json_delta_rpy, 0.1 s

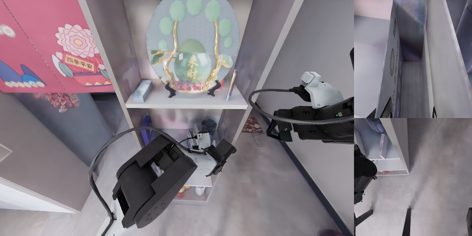R 275 -265 386, 49 0 -87, -1 -100 -1, 98. L 430 -63 93, 81 26 -52, 28 -96 -5, 37. Camera 53 5 630, 74 6 -67, 6 -100 -3

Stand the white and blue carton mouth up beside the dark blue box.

{"left": {"position": {"x": -0.2, "y": 0.1, "z": -0.5}, "grip": 0.36}}
